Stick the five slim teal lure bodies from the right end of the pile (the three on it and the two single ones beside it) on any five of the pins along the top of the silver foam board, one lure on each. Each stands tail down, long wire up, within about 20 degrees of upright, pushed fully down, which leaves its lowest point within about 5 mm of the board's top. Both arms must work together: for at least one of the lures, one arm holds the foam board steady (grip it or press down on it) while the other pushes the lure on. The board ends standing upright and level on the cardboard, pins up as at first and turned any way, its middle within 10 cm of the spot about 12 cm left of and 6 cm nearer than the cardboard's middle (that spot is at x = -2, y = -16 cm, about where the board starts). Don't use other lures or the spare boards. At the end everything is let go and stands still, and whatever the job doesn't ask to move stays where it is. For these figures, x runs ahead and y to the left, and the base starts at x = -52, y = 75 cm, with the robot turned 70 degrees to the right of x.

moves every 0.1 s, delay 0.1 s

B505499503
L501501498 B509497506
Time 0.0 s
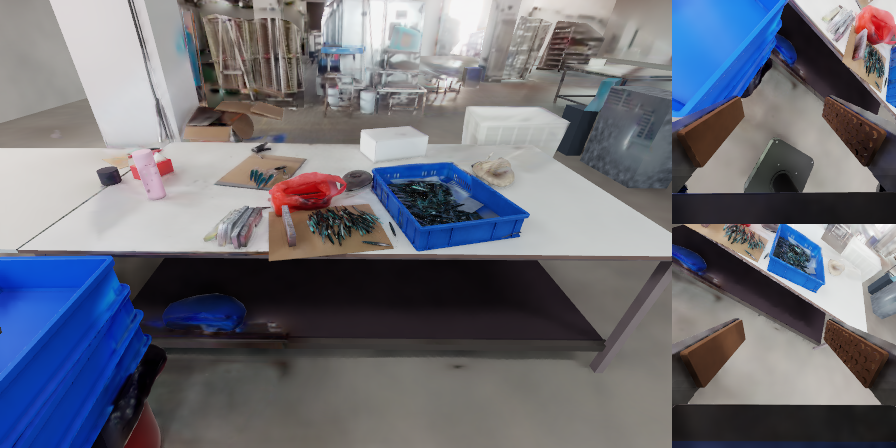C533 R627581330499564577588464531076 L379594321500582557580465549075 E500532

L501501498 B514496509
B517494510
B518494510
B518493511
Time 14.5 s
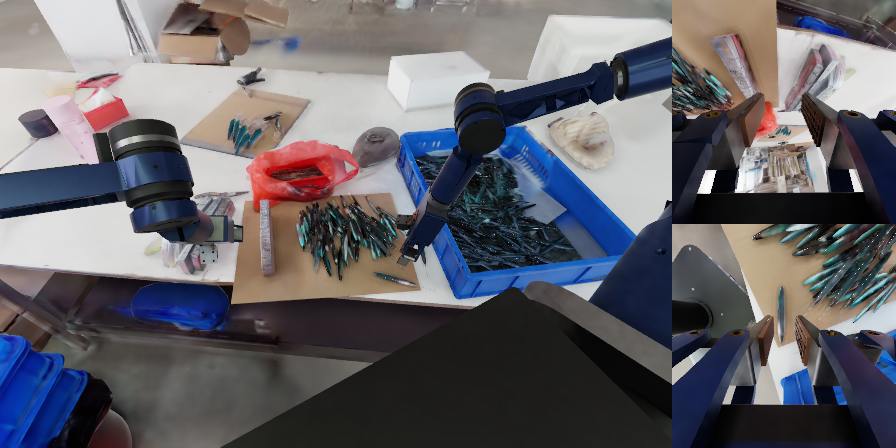C548 R539647357483598507532499595022 L446630357484580558401490487038 E473548

R499509499 L541536493499497492500
R499506500 L521522498500499496500
R500504500 L504512502
L501506502
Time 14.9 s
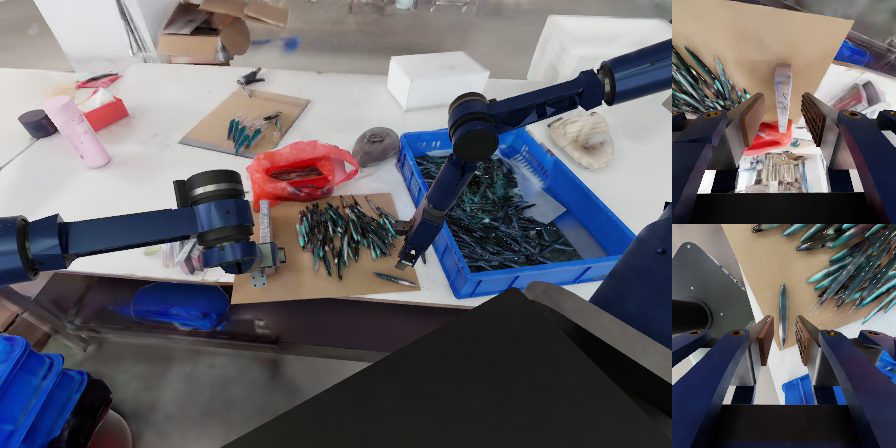C548 R538651357484598506532500595022 L461644355490582557402500483038 E473548

L500502500
hold
hold
R499503500 L500504501
R499506500 L500508502
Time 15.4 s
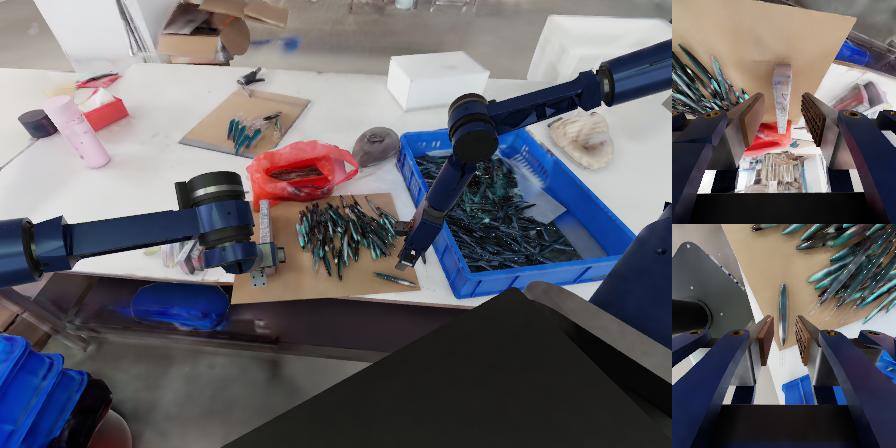C548 R538651357484598506532500595022 L461645356489581557402500482038 E473548

R499514500500501500500 L499514503
R498521501 L499520505
R498524500 L499523506
R498524500500501500500 L498525507
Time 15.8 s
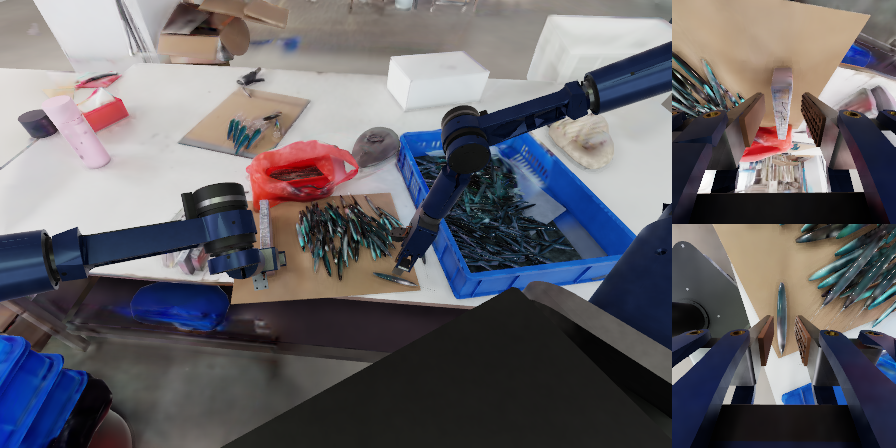C548 R537658358483598506533499594022 L461651358489581557402500482038 E473548

R498521500 L498520507
R499517499 L499514506
R499512499 L499508504500500499495
R499509499 L499505502500500499495
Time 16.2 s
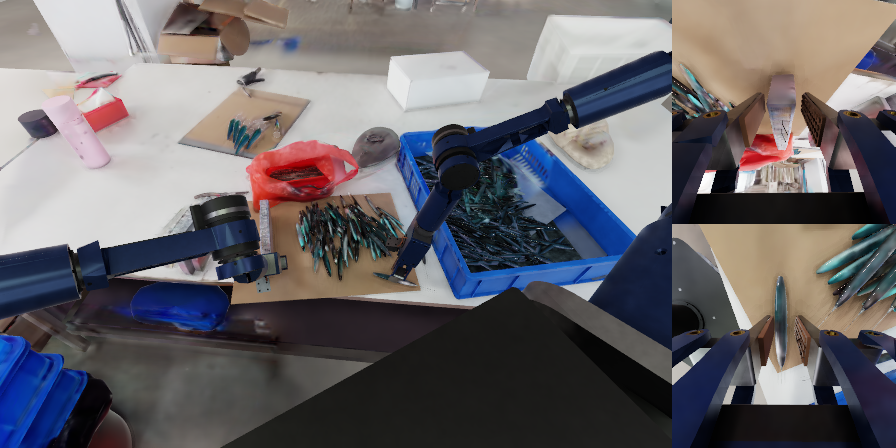C548 R537666358483598507534499594022 L460659361490582557402500482038 E473548

R499506500 L499502501500500500492
R499503500 L500501500500500500492
L500501500500500500492
L500500500500500500492
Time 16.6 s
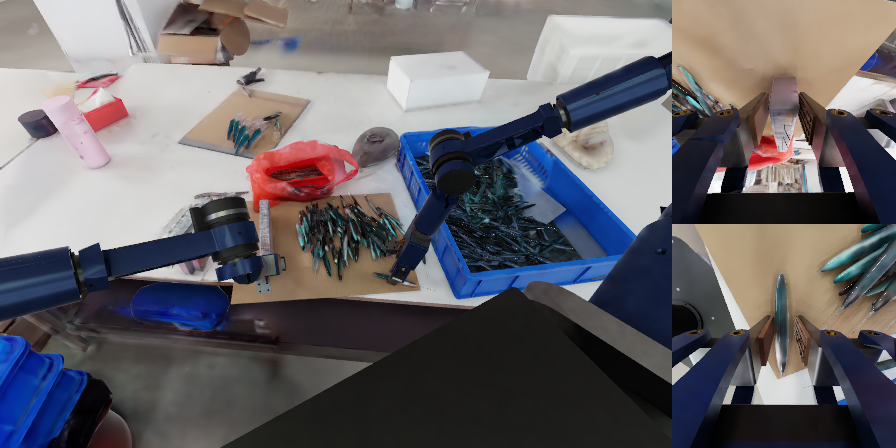C548 R536668358483598507534499594022 L460660361490582557402501483028 E473548

L500500500500500500492
L500500500500500500492
L500500500500500500492
L500500500500500500492
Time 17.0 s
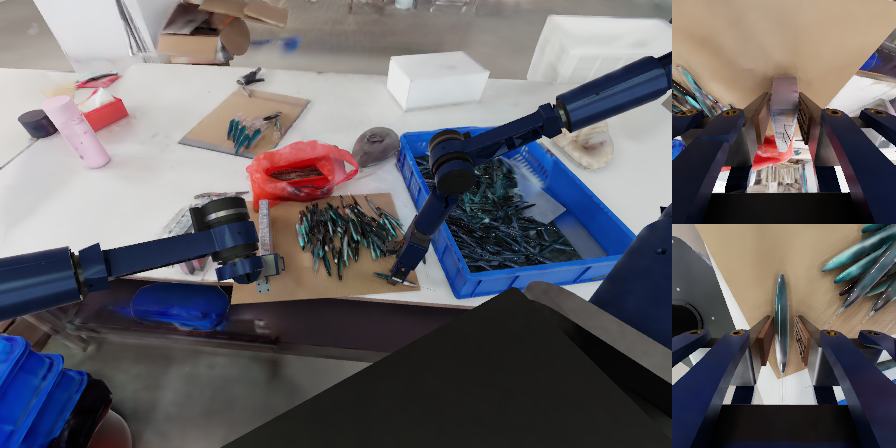C548 R536668358483598507534499594022 L460660361490582557402500483024 E473548

L500500500500500500495
R500501500500501500478 L500501500500500500506
R500501500500501500478
R500500500500500500490
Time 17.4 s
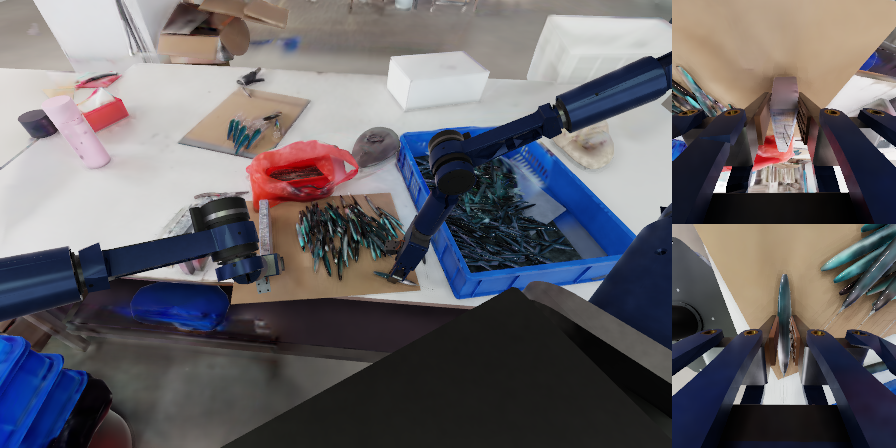C548 R536668358483598507535499594011 L460660361490582557402500483024 E473548

R500500500500500500490
R500500500500500500490
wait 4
R500495500
R500489500
R500477500500499499490
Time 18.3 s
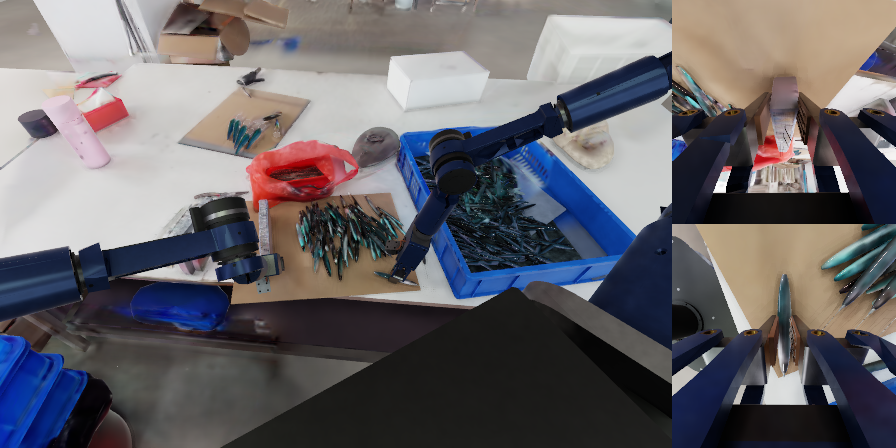C548 R536667358484598507535499594011 L460660361490582557402500483024 E473548

R498468501501498499490
R489467508508492499490
R482468513513485498490
R470475519519475497490
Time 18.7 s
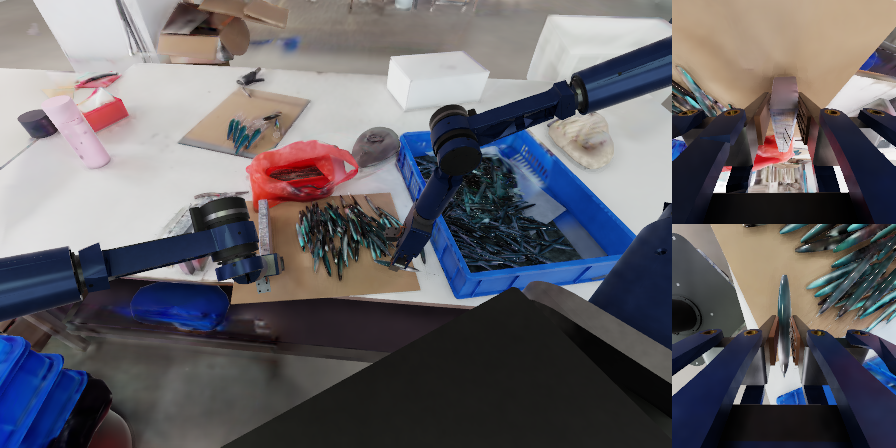C548 R534654360486598512526492596011 L460660361490582557402500483024 E473548

R462483525525468495490
R458486525528465492490
R456487525529464491490
R455488524529463491490
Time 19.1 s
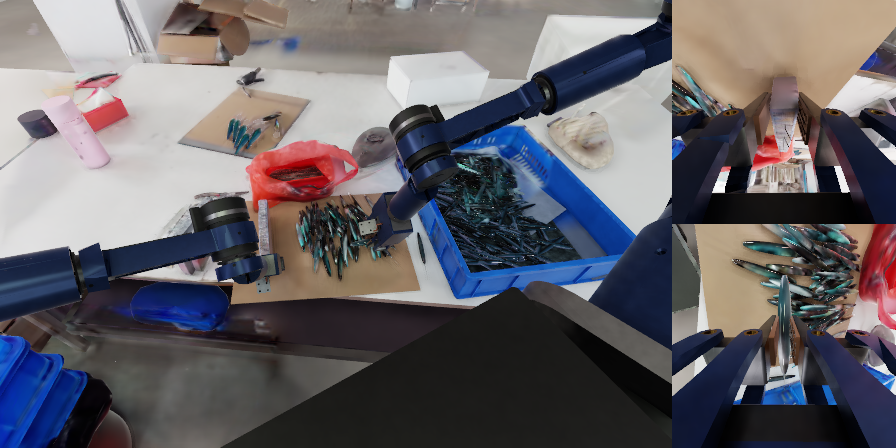C548 R519646371483589542477455586011 L460660361490582557402500483025 E473548

R457489524528464490490
R456489526530465488490
R454487528533464488490
R456488526532465488490
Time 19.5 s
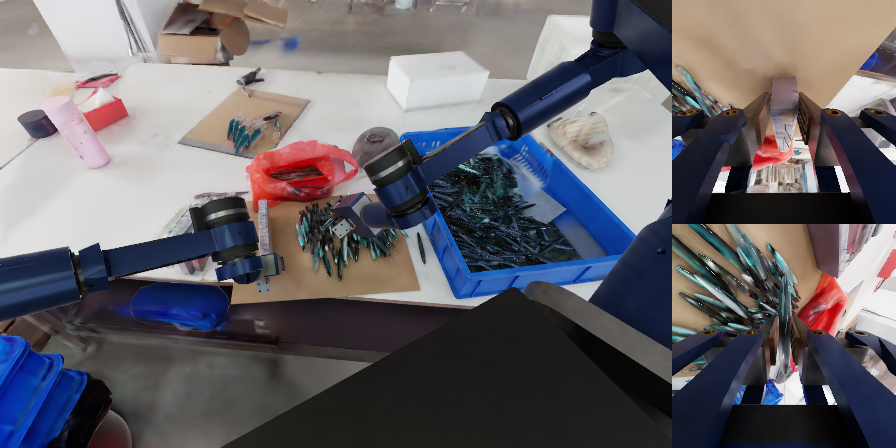C548 R499639385465567566431434531011 L460660362490581557402500483025 E473548

R459489525531468487490
R461490525532471488490
R460489526534471489490
R461489526534472489490
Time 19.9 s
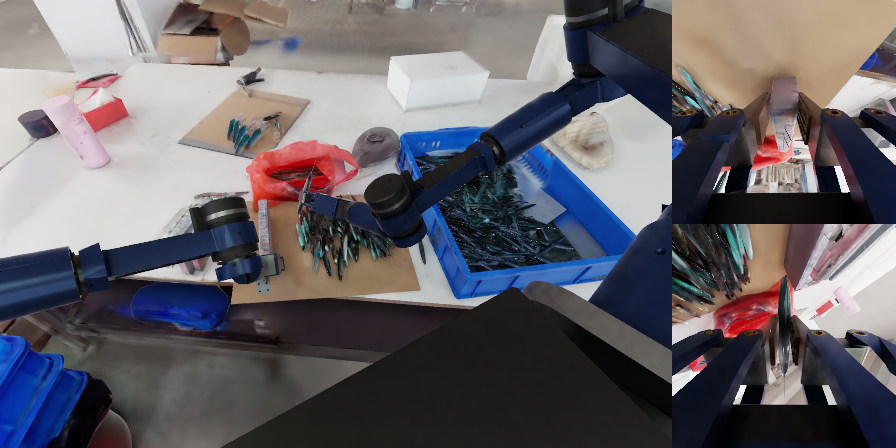C548 R480633396441541570421452461011 L460660362490581557402500483025 E473548

R462489527534474489490
R467497523528481491490
R471501518522487494490
R477507511514494496490
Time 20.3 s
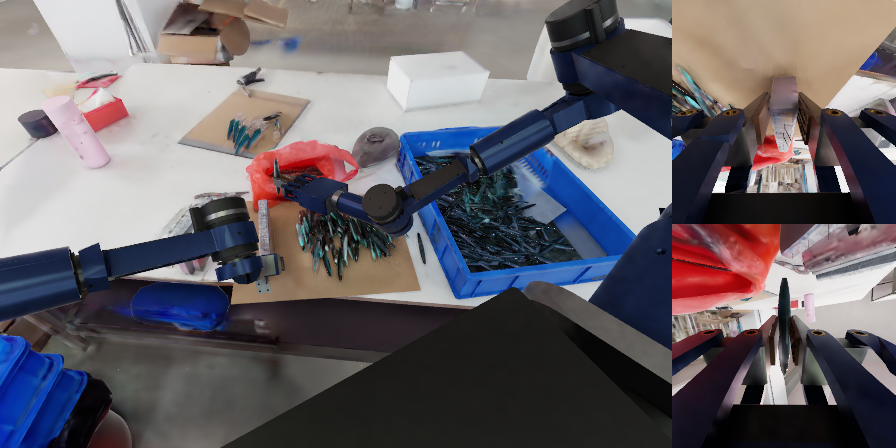C548 R464630407423520560437492423011 L460660362490581557402500483025 E473548

R483512505506500498490
R489510501
R493506500500501500490
R497504500
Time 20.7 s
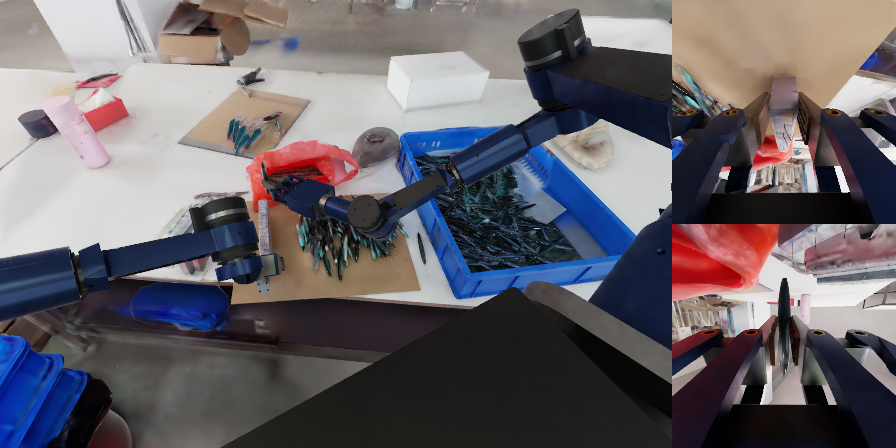C548 R457634409422517560439501421011 L460660362490581557402500483025 E473548

hold
hold
hold
R498502499500501500490
R496505499500502500490
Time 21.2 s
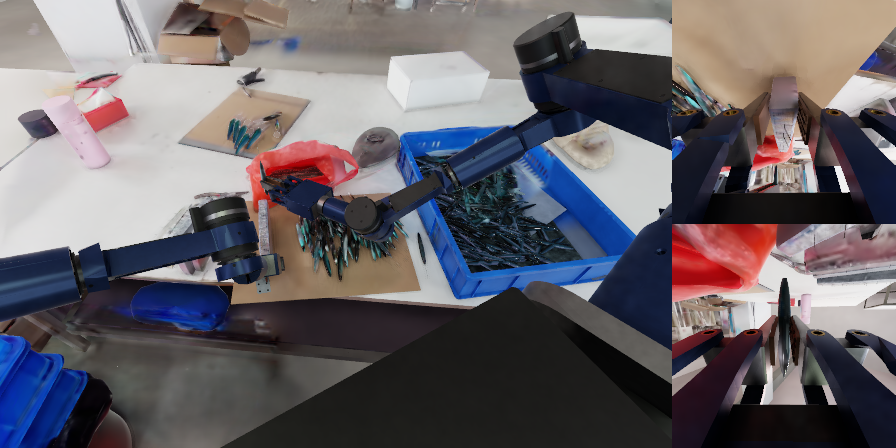C548 R456634409422517561438501421011 L460660362490581557402500483025 E473548

R495507498500502500490
R495508498500502500490
R497508499
R499507499
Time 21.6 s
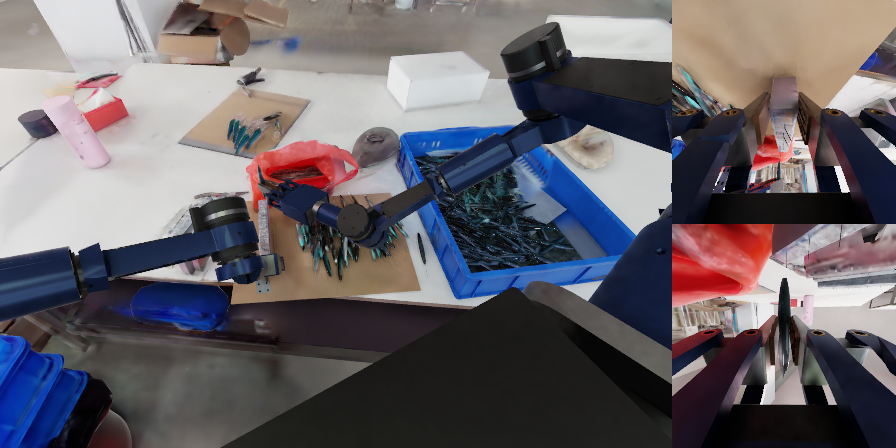C548 R455637408424517563436501423011 L460660362490581557402500483025 E473548

R500506499
R500505500
R500503500
hold
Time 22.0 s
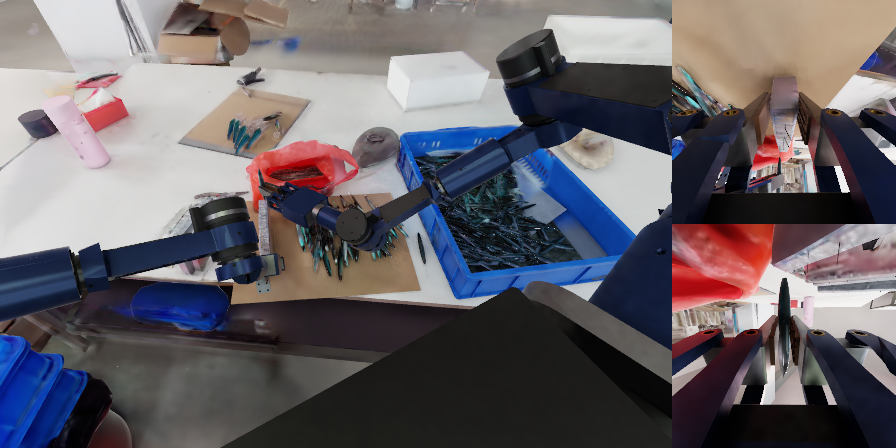C548 R455639408424517563436501423011 L460660362490581557401500483025 E473548

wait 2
R500502500
R500503500
R500505500
R500507500
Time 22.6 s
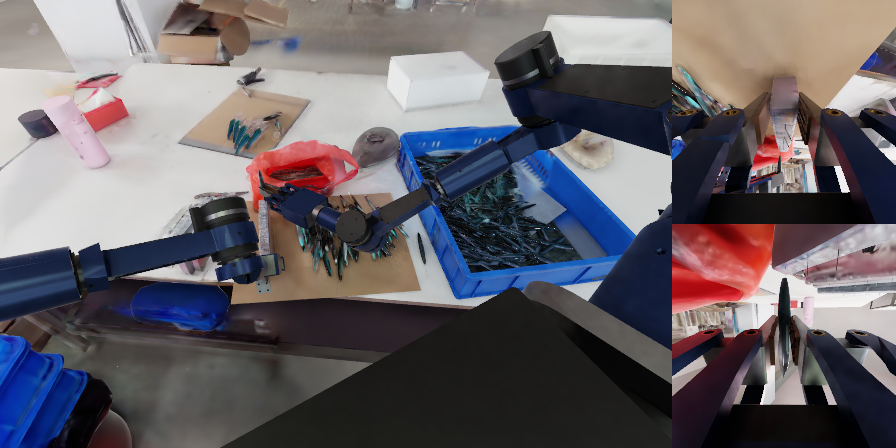C548 R454640408424516563436501423011 L460660362490581557402500483025 E473548

R500506499
R500505499
R500503500
hold
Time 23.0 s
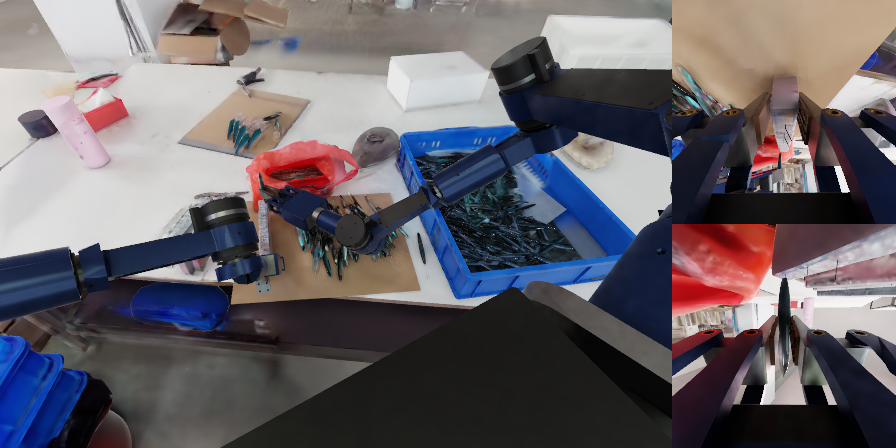C548 R454641409424516563436501423011 L460660362490581557401500483025 E473548

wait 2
R501500500
R501499500
R500500500500501500514
R500500500500501500509
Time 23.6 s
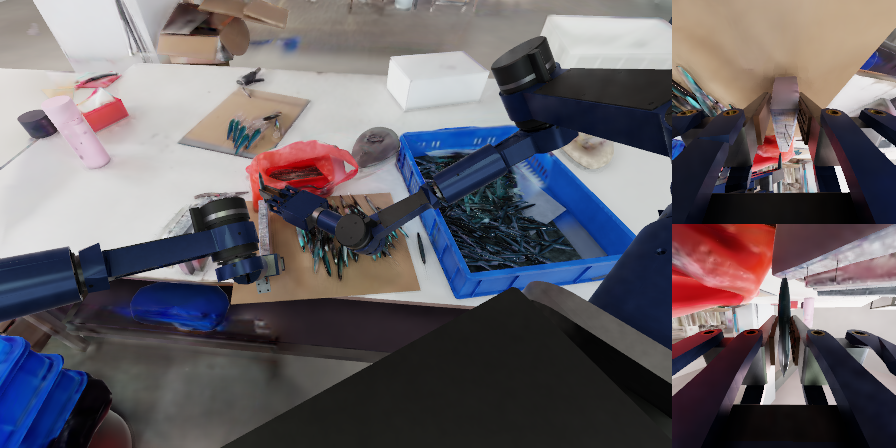C548 R454641409425516564436501423011 L460660362490581557401500483025 E473548

R500500499500500500507
hold
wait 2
R503500498
R506500495
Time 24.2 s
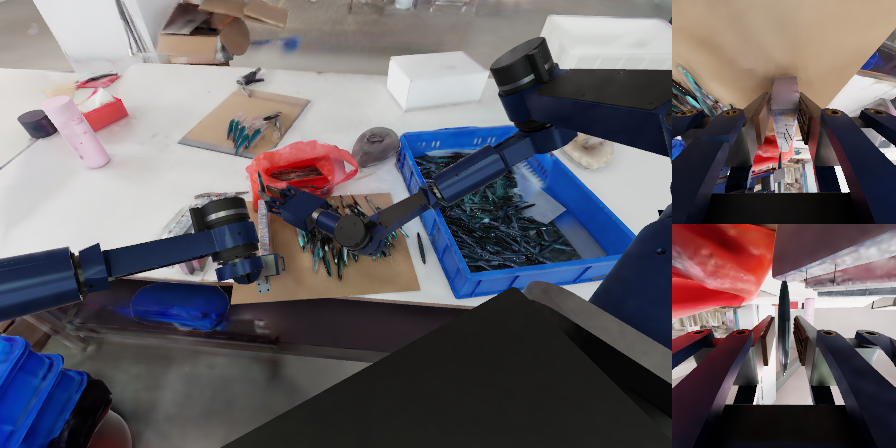C548 R455642408425517564435500424020 L460660362490581557401500483025 E473548

R514499491497502501500
R521498487495504503500
R529499487487511508500
R535502487479517512500
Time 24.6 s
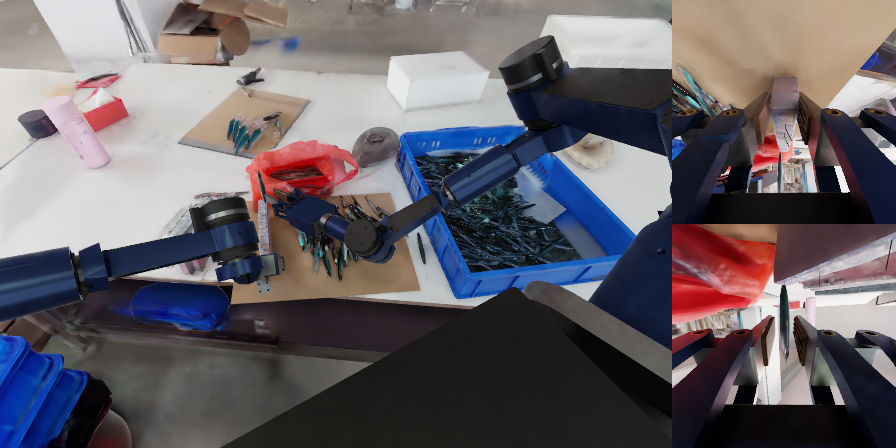C548 R462641403428518567431492428020 L460660362490581557401500483025 E473548

R536502488474521516500
R538501490471526520500
R539501491472529521500
R538502489473529522500
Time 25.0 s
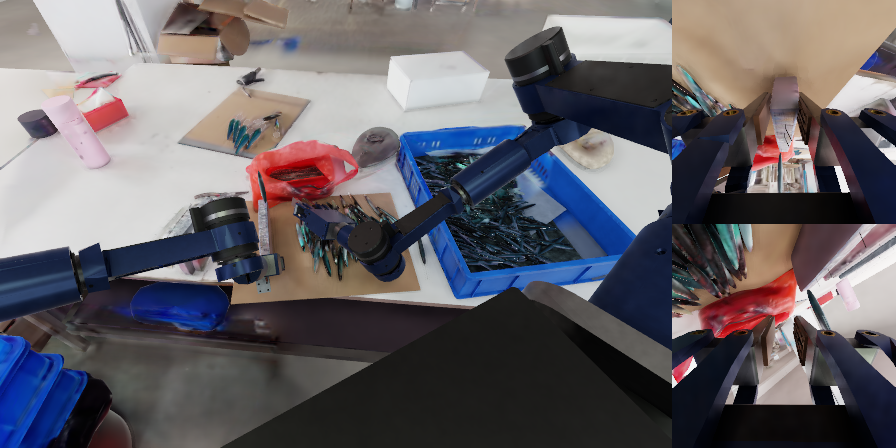C548 R480643399449532580420448469020 L460660362490581557401500483025 E473548

R537500490476531523500
R538501491477532523500
R538500490479533523500
R538500490480534523500
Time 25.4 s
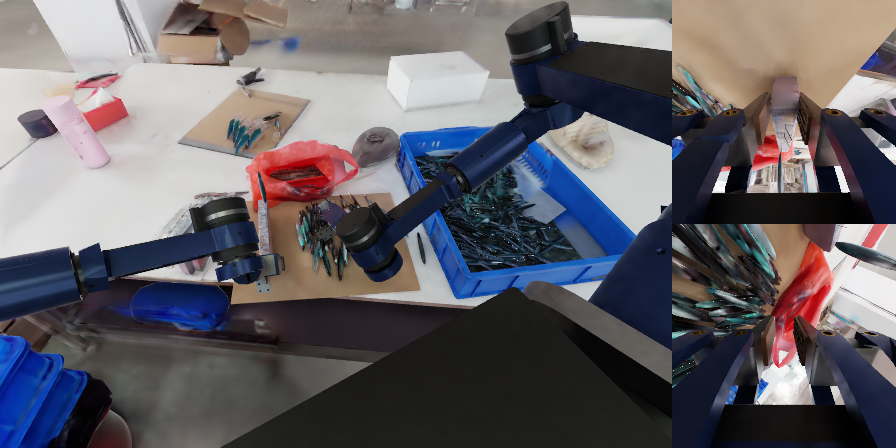C548 R497644394475549583445422530020 L460660362490581557401500483025 E473548

R535500491483533522500
R535500492485533520500
R536500492485535521500
R538500492485538521500
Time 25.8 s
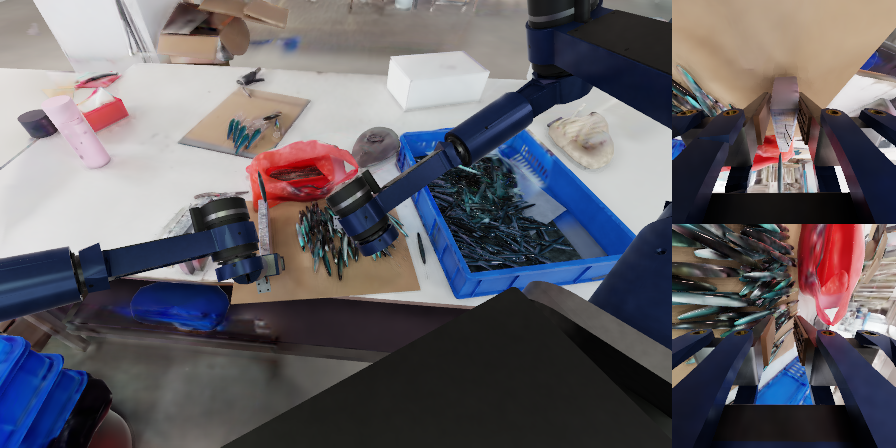C548 R514645389498567574501426567020 L460660362490581557401500483025 E473548

R539500492487539520500
R539500492488540519500
R541501491487540517500
R540500493488541516500
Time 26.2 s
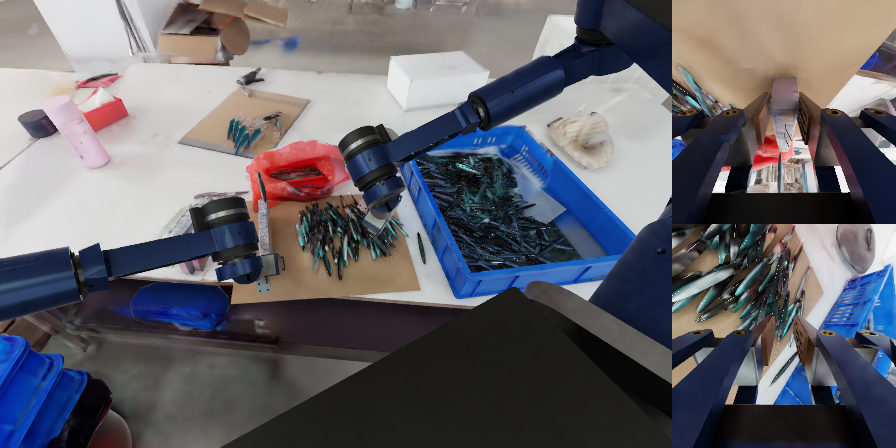C548 R531646385515583554562450560020 L460660362490581557401500483025 E473548

R540501492489541514500
R541502491488541512500
R535507495490534509500
R529511499493527506500
